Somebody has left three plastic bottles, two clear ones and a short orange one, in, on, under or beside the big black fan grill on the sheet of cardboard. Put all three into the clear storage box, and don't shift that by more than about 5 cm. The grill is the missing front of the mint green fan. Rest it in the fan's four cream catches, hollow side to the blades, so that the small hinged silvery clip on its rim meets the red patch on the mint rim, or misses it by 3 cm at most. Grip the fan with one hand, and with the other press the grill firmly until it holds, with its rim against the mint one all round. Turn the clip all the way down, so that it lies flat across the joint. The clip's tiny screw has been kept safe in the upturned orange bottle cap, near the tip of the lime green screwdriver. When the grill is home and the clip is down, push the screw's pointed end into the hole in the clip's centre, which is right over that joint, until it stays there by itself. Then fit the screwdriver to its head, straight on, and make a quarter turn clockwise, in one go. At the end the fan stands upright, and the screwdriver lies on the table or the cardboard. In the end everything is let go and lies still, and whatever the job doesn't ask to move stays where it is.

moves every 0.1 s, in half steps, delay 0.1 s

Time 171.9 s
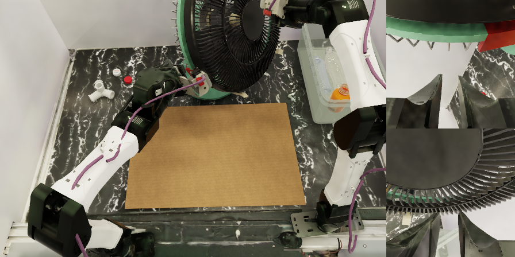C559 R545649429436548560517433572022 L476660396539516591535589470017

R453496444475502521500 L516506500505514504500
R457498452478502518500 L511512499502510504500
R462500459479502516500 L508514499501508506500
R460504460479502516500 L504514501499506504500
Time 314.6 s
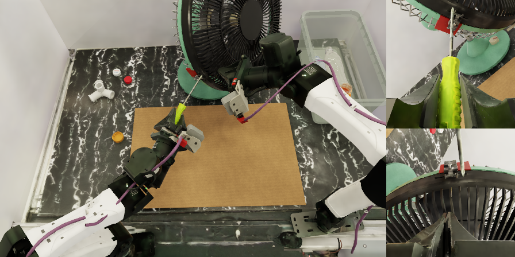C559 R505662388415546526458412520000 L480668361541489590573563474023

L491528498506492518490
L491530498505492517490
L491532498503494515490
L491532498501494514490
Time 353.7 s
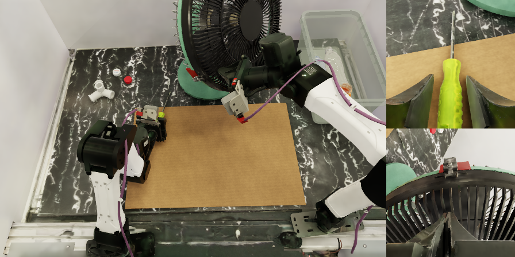C559 R505662388415546526458412520000 L456729397523515596597500477038

L510404478501508493500
L529402464499518482500
L547416451496528473500
L564434444492538468462
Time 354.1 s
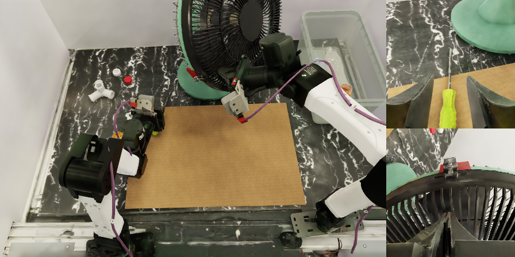C559 R505662388415546526458412520000 L458706397526502596596495474038

L571440441491542464462
L576434441492544462474
L579426441493546461500
L579418443496546461500
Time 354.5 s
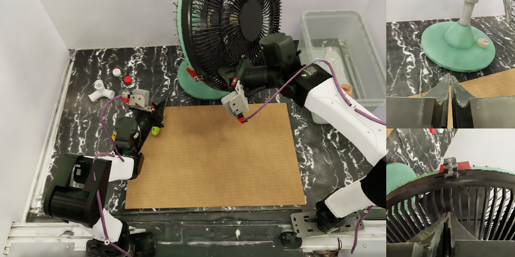C559 R505662388415546526458412520000 L467691390542492591588480458000

L580412446497546459500
L579404451499546460500
L579394453502544460500
L561420472501534470500
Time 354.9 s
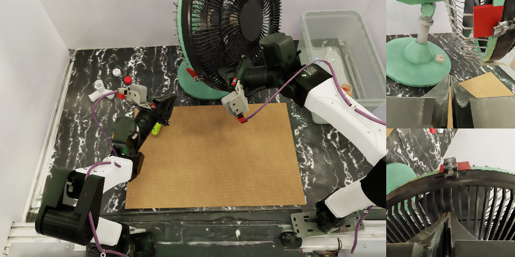C559 R505662388415546526458412520000 L477676384555479581573465442000

L546450488499524482500
L530478501498516490500
L523492506495510496500
L522502510496508499500
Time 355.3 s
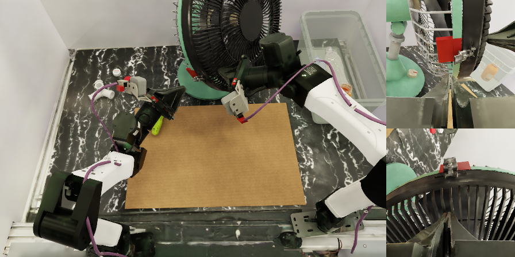C559 R505662388415546526458412520000 L481668383559473576565460436000

L521504512496506502500
L519508515496506502500
L514510514496504502500
L514510511496504502500
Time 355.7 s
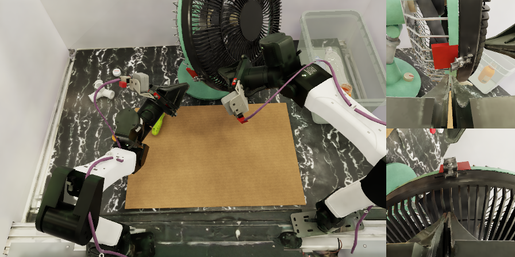C559 R505662388415546526458412520000 L483667385560473575564459435000

L511508506496504502500
L510506503496504502500
L507508503
L507510503496504502500
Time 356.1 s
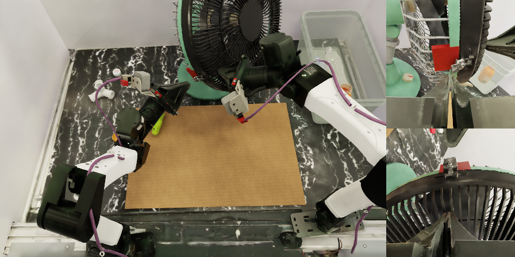C559 R505662388415546526458412520000 L484667385560473575564459434000

L507510503496504502500
L507510503496504502500
L506510502
L504510501
L504508498
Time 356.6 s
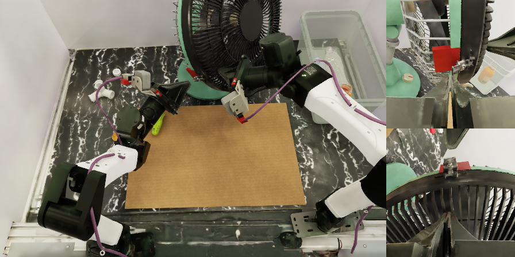C559 R505662388415546526458412520000 L484667386560473575563459434000

L503508500
L503504500
hold
hold
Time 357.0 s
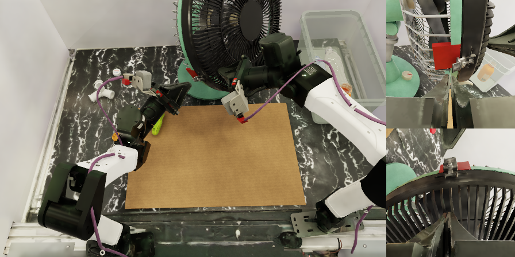C559 R505662388415546526458412520000 L485668386561474575563458434000

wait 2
L502498501
L505496504
L506496505
L508496509502502501500
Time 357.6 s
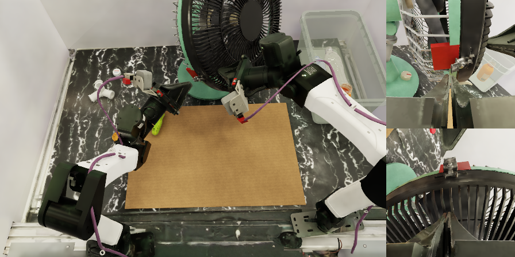C559 R505662388415546526458412520000 L486667386562474574562459434000

L508498509
L505500509
L504500508
L505500507
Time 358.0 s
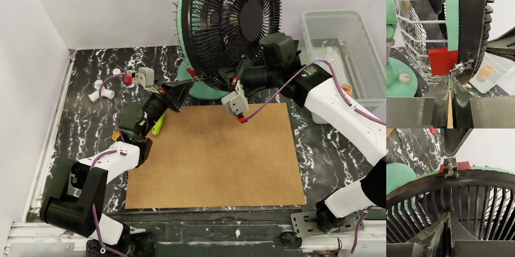C559 R505662388415546526458412520000 L487667387562474574562459433000

L505500509
L504500508
L504502508
L502502507
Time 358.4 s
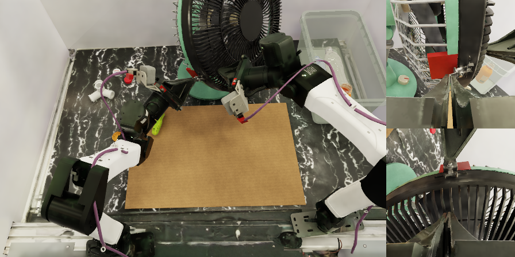C559 R505662388415546526458412520000 L488666388563474573562459433000

L502502507
L502500507
L501500506
L501500506
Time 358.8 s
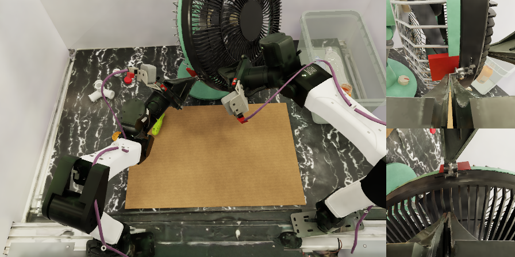C559 R505662388415546526458412520000 L488667389563474574562459433000

L502500504
hold
hold
hold
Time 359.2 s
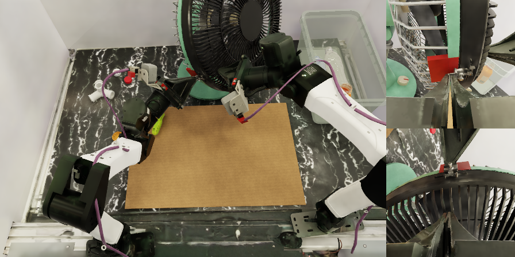C559 R505662388415546526458412520000 L489667389563474573561459433000

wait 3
R509494492 L488504493
R520488485 L478508482
R537478476 L467514461
R548470467 L461518443
R551470466 L457508439
